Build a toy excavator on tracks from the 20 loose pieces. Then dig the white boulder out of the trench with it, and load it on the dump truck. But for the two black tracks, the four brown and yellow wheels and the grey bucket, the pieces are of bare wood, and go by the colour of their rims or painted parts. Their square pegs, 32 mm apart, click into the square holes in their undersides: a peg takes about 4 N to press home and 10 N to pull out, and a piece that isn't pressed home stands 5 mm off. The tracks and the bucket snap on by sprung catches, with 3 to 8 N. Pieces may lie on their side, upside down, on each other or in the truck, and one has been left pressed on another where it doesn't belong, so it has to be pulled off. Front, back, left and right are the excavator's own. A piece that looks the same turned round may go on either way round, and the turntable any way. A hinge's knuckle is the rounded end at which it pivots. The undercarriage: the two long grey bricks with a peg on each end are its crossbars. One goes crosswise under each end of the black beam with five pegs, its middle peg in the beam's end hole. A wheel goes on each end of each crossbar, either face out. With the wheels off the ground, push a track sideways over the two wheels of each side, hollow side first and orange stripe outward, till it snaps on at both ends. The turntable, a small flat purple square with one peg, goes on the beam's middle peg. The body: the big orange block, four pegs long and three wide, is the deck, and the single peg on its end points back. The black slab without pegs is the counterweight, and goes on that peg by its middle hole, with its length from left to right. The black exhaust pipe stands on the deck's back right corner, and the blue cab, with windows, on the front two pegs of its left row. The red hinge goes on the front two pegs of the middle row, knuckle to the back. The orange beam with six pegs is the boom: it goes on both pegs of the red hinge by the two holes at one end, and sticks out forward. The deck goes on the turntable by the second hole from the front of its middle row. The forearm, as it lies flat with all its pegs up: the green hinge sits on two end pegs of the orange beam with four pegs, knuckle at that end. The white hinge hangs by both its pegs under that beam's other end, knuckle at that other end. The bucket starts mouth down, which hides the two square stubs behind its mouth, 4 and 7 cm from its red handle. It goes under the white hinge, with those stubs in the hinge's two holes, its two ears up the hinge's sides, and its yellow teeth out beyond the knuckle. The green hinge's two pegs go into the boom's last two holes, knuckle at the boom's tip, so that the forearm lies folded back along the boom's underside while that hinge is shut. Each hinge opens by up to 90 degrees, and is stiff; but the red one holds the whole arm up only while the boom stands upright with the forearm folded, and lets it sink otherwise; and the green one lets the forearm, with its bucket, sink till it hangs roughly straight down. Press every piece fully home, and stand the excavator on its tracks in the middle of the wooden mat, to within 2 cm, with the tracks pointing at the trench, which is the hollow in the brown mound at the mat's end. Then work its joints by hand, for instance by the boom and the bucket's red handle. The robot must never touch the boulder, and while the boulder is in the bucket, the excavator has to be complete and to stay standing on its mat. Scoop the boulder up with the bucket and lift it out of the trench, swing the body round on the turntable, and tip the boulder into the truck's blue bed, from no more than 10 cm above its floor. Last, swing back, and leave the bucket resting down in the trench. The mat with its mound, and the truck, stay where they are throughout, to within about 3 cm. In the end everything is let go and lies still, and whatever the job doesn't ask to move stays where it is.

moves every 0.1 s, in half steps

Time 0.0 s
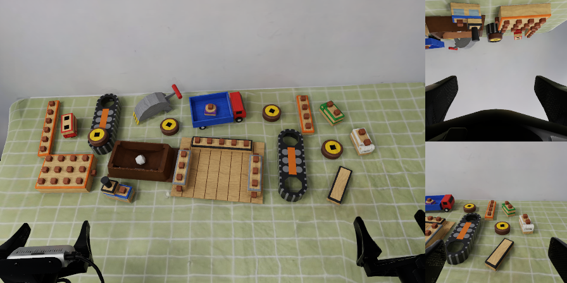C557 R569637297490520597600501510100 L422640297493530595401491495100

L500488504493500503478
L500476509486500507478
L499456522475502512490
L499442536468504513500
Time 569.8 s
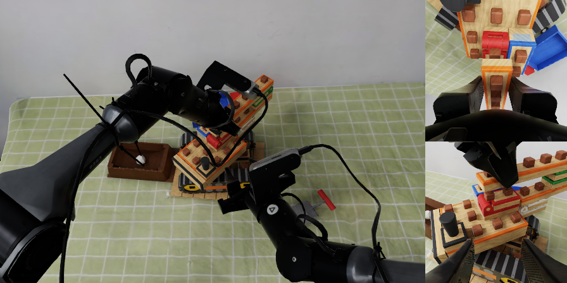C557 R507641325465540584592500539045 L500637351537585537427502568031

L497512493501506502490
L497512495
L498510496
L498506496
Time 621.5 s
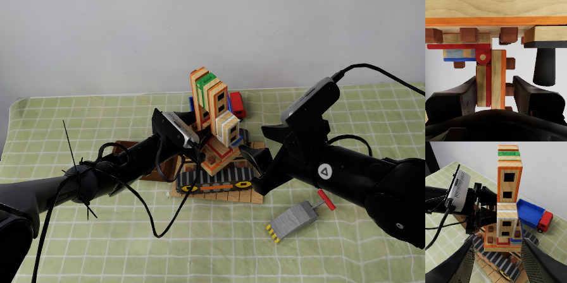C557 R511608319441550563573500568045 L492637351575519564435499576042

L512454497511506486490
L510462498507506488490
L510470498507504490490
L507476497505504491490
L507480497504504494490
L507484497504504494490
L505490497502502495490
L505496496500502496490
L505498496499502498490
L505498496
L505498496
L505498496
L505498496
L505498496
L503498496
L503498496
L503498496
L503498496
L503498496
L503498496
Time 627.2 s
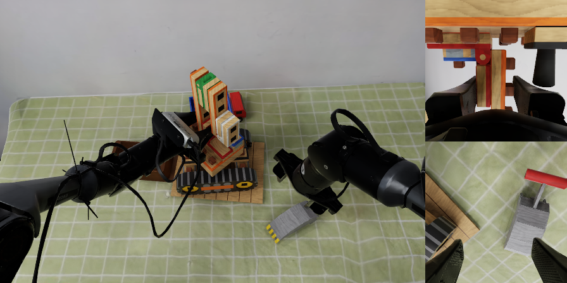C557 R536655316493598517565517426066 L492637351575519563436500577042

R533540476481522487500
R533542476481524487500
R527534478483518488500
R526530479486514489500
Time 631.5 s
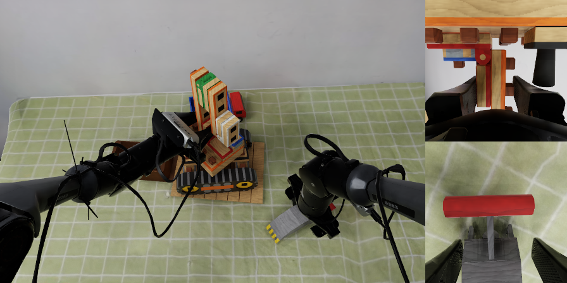C557 R545678310507600501545498411066 L492637351575519563436500577042

R495500504
hold
hold
hold
hold
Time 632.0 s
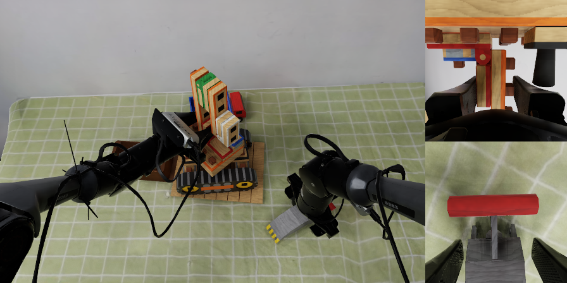C557 R544678311506600502545499411066 L492637351575519563436500577042

R500500500500500500461
R500500500500500500461
R500500500500500500476
R500500500500500500488
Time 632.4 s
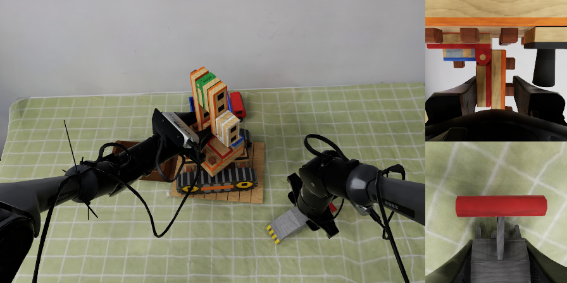C557 R544678311506600502545499411041 L492637351575519563436500577042

R500500500500500500488
R500500500500500500488
R500482500
R500462500
R493452508506488504490
R483448517512480507490
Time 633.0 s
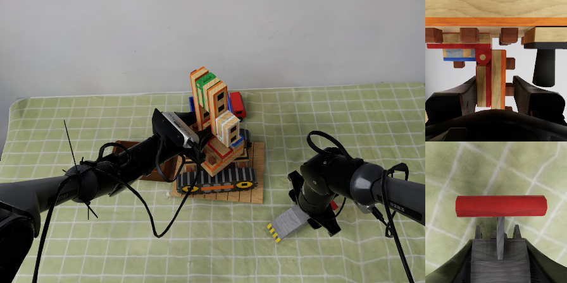C557 R544674311505600504547501412041 L492637351575519563436500577042

R476456524518468511490
R471464529523462511490
R464466532526458512490
R463470530528458513490
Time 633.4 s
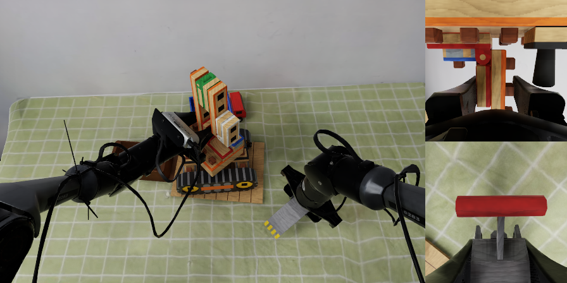C557 R541670315498599514563512423041 L492637351575519563436500577042

R464470528529458511490
R466468527531458510490
R464464528530458508490
R464462528532458507490
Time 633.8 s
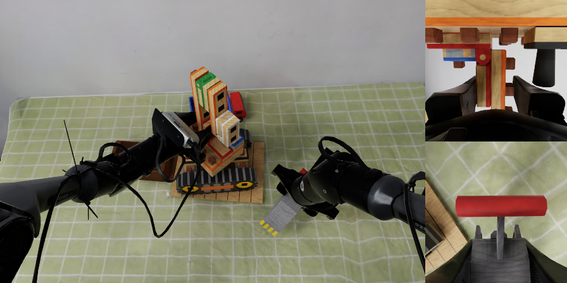C557 R536666319489596527577525441041 L492637351575519563436500577042

R466460527534458506490
R465458525534458506490
R467454524535458504490
R464452523537458503490
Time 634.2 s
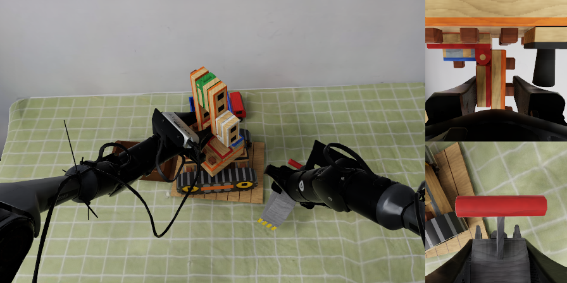C557 R531662322479590538587535465041 L492637351575519563436500577042

R465450521537460503490
R465448521538460502490
R466446518540462501490
R466444516540462501490
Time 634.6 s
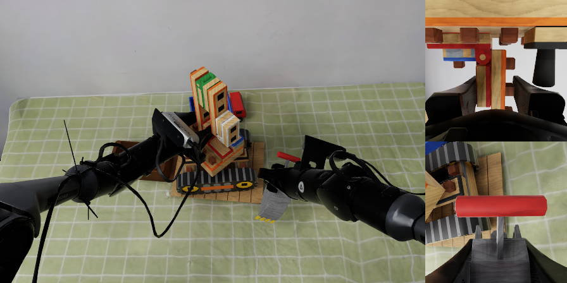C557 R526656325470582548592539490041 L492637351575519563436500577042

R467440515540464501490
R469438514541464498490
R467436511542466500490
R468436508542468500490
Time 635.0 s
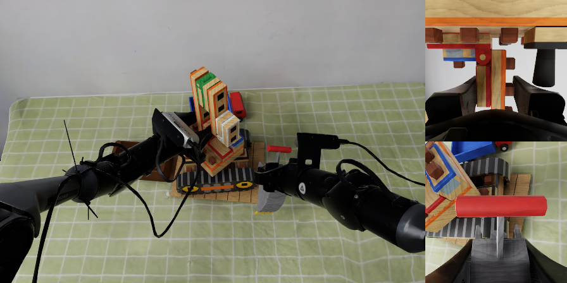C557 R522650326461573557592537516041 L492637351575519563436500577042

R470434507544468499490
R470432507546468499490
R471430505547468496490
R472428502547470496490
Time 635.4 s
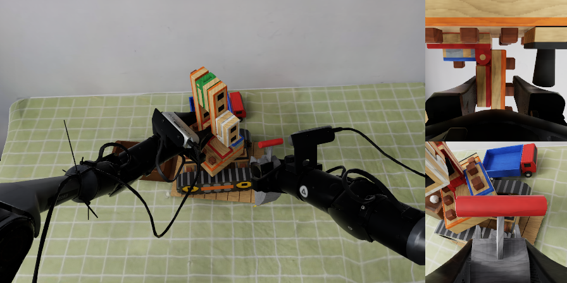C557 R518642327453561563588529538041 L492637351575519563436500577042

R475426498548472495490
R476426496549472497490
R478424495551474496490
R478422495549478497490
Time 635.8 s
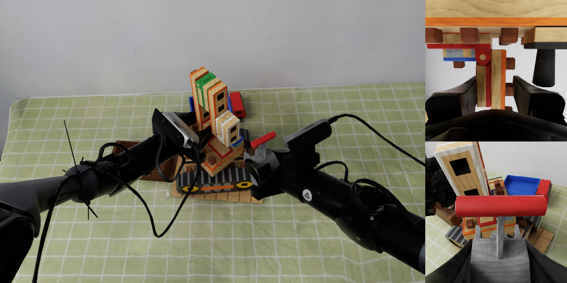C557 R514634326444548568581514557041 L492637351575519563436500577042

R476430500545482497490
R475438507538486500490
R478454515523492502490
R481466516515496504490
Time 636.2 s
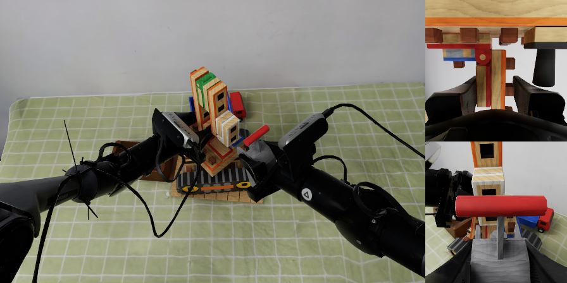C557 R511628327440538570577503564041 L492637351575519563436500577042

R482474517511498504490
R482474519509498505490
R484474518507500506490
R487474515505500506490
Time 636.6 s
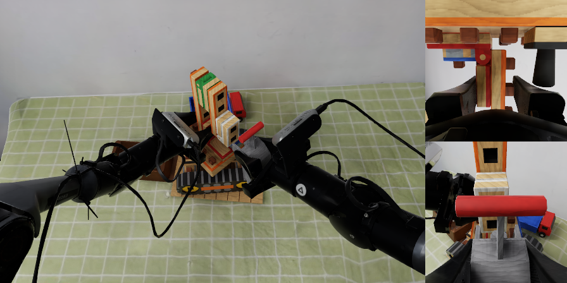C557 R510628328440538570576501565041 L492637351575519563436500577042

R492476511507500506490
R493476508507500506490
R494476507507500506490
R494478507504500505490
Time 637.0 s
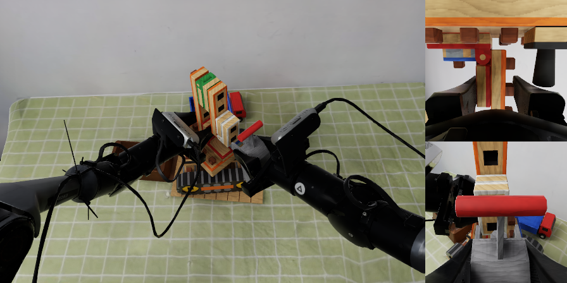C557 R509627329439537570576501565041 L492637351575519563436500577042

R494478507504500505490
R496482506504500505490
R497488504
R498492501
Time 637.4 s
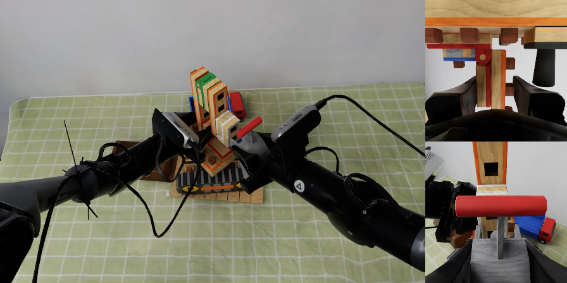C557 R509625330439535571576501565041 L492637351575519563436500577042

hold
hold
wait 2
R496498500504502500490
R490496502507502501490
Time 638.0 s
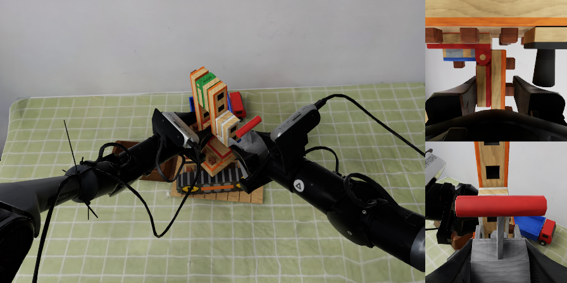C557 R508624330439534571576500565041 L492637351575519563436500577042

R491498504507502501490
R492502506
R495504503
R496504502
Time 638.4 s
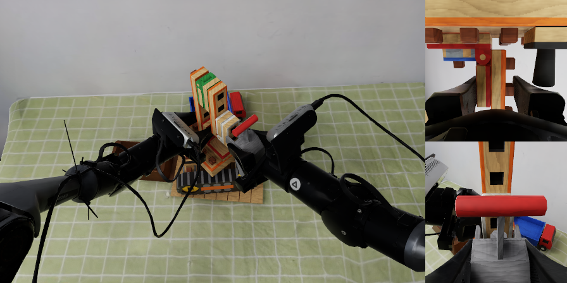C557 R507624330439531572576499565041 L492637351575519563436500577042

hold
hold
hold
hold
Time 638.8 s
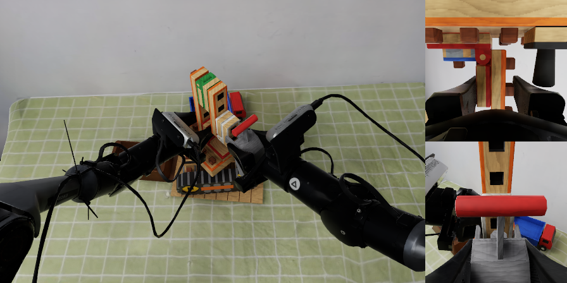C557 R506624330439532573576499565041 L492637351575519563436500577042

hold
hold
hold
hold
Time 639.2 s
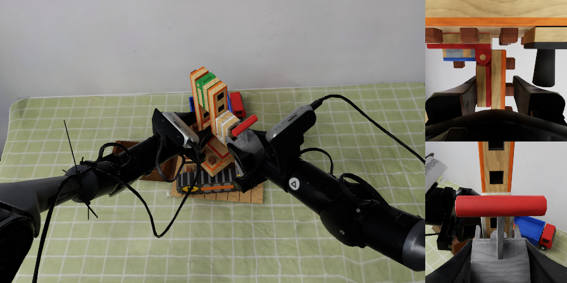C557 R506624331439532573576499564041 L492637351575519563436500577042

R500500500496498497490
R500500500493498494490
R502502499493498494490
R502504499495500494490
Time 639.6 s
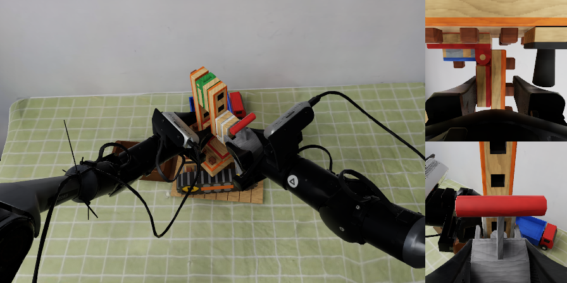C557 R506624331439534572576500565041 L492637351575519563436500577042

R498504501
R498504505
R496504506
R494508507
